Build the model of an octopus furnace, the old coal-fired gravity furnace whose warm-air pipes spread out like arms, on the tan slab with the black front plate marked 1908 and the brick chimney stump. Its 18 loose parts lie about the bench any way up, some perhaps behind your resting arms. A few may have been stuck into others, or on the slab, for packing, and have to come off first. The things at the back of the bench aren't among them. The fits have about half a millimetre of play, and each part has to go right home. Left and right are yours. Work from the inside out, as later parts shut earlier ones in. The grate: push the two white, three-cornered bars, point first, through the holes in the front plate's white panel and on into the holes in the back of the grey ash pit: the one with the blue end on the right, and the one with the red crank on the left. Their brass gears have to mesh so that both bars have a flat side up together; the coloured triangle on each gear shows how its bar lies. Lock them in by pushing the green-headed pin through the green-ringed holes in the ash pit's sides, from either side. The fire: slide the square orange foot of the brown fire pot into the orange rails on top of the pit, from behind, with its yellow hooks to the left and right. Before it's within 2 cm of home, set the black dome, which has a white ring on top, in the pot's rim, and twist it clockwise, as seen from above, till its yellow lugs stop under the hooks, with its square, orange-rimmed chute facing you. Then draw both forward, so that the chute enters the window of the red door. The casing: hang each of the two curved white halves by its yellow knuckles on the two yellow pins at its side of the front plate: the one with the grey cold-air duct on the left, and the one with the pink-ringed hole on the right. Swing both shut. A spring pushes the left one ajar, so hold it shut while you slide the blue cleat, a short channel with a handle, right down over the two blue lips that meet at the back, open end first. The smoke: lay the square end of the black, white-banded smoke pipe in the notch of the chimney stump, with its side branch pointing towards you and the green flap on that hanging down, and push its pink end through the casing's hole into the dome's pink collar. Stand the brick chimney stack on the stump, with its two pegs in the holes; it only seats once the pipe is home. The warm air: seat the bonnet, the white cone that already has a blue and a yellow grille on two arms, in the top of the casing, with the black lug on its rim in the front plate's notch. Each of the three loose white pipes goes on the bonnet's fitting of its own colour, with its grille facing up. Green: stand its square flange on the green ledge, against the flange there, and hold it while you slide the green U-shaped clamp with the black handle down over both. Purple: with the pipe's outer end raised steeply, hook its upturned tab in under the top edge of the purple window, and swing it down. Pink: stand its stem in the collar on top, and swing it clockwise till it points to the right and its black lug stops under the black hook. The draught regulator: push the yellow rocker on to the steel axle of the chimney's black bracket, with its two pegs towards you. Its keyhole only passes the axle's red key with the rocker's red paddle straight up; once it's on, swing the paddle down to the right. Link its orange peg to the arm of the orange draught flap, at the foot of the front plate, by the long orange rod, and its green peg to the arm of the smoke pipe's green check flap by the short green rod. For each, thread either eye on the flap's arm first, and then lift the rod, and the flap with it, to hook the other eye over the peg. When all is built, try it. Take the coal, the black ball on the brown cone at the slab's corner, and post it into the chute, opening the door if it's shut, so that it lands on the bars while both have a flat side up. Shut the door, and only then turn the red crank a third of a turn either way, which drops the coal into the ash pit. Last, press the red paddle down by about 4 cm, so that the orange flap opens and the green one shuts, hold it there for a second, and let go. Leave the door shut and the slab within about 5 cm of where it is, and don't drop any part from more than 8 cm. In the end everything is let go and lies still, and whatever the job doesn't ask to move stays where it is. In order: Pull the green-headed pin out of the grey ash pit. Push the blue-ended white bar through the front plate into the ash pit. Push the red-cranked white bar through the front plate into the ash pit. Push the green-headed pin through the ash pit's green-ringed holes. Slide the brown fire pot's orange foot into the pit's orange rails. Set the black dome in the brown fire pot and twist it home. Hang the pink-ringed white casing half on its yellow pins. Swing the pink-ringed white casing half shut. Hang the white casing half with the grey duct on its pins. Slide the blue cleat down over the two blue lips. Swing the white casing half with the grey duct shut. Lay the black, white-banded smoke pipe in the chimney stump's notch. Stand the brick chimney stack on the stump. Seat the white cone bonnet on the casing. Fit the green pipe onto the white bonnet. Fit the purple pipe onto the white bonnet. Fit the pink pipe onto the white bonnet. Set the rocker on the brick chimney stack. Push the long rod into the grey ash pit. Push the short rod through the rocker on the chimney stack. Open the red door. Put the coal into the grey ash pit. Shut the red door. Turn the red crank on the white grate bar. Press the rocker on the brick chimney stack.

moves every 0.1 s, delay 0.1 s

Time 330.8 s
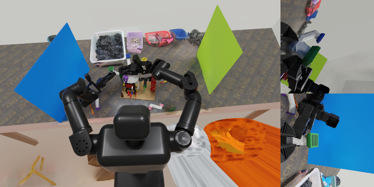C560 R458736434406533511511499599014e573697366 L450742436579474556534441426026e403687359

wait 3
R500500500
R501499501499501501500
R501499501498501502500
R501500501498501502500
hold
hold
R500502501
R500503501
R501504501
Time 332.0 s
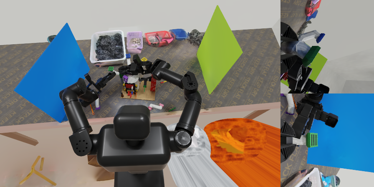C560 R458735434406532511511500599014e573698366 L450742436579474556534441426026e403687359

R501505501
R501507501
R501508501
R501509501
R500500500500500500500
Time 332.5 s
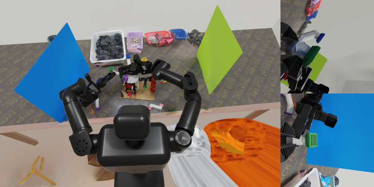C560 R458735434405531511511500599014e573698366 L450742436579474556534441426026e403687359

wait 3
R500500500
R500499501499501501500
R501499501
R501500501499501503500
hold
hold
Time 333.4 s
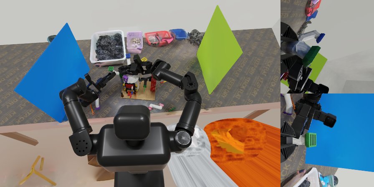C560 R458735435405529511511500599014e573699366 L450742436579474556534441426026e403687359

R501503501
R501504500
R501505500
R500500500500500500500
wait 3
R500500500500500497514 L501499500
